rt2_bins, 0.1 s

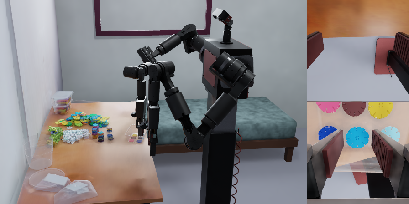R 401 40 23, 2 0 -100, -26 -96 0, 38. L 383 458 146, 4 -1 -100, 0 -100 1, 86. Camera 514 1776 855, -10 -93 -34, -99 11 0

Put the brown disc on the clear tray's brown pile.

0 128 128 132 128 128 128 141 128 128 128 128 128 128 0
